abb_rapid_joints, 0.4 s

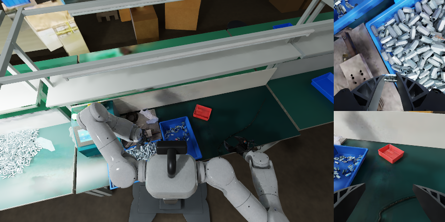R joints 5 50 -30 -121 51 8 34, 262 -407 221, 76 33 -56, 39 -92 -1, 80. L joints 146 57 -98 -126 -53 16 0, 296 200 100, 15 -15 -98, -96 20 -18, 27. Camera -166 8 1314, 52 2 -85, 1 -100 -1
T_ROB_R: MoveAbsJ [4.8,50.0,-30.2,-121.1,51.0,7.6,34.3], vmax, fine, tool0;
T_ROB_R: g_MoveTo 80.0;
T_ROB_L: MoveAbsJ [145.7,57.4,-98.3,-125.8,-53.3,16.3,-0.2], vmax, fine, tool0;
T_ROB_L: g_MoveTo 26.7;

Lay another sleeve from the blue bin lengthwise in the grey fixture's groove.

T_ROB_L: MoveAbsJ [144.8,62.3,-100.2,-116.3,-30.8,0.7,-10.9], vmax, fine, tool0;
T_ROB_L: g_MoveTo 0.0;
